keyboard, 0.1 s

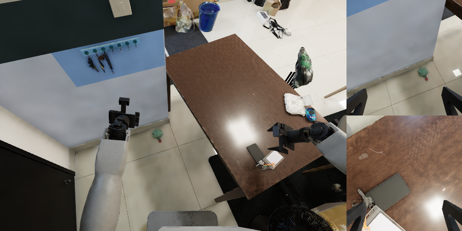R 468 780 316, -47 85 22, 18 -14 97, 89. L -235 726 433, -9 62 78, 98 17 -2, 89. Base. Camera 941, 0 86 50, 100 1 0

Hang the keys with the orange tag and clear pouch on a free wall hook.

R> d12 f11 s14 k2 q6 l2
